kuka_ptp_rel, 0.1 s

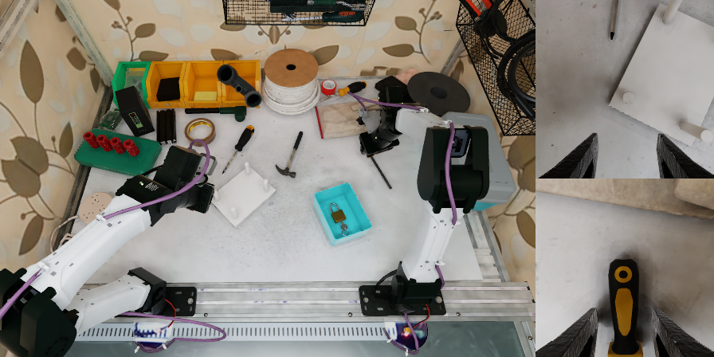R joints 0 118 82 -39 -6 -19, 441 -289 14, 26 10 -96, 33 -94 -1, 35. L joints -28 64 45 -42 -3 -6, 248 183 123, 47 -17 -87, -36 -93 -1, 39. Camera -114 -4 840, 49 3 -87, 0 -100 -4

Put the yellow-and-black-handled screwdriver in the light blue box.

R: PTP_REL {A1 0.08, A2 -0.04, A3 0.08, A4 -0.11, A5 0.01, A6 0.08}
R: GRIP(34.7)
L: PTP_REL {A1 -0.05, A2 0.00, A3 0.06, A4 -0.41, A5 -0.10, A6 -0.24}
L: GRIP(39.8)
